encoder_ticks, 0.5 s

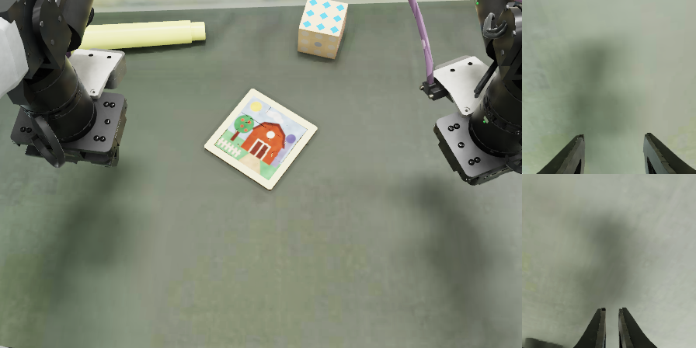R joints 3 86 64 -68 0 -19, 249 -215 125, 0 0 -100, 39 -92 0, 8. L joints -6 90 67 -66 0 1, 268 200 119, 0 0 -100, -13 -99 0, 38. Camera -18 -13 718, 40 4 -92, 2 -100 -3
2088,3024,2775,1271,2048,1829,8,1978,3070,2805,1294,2052,2064,38

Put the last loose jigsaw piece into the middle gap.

2088,3024,2775,1271,2048,1829,7,2004,3026,2775,1266,2046,2058,38
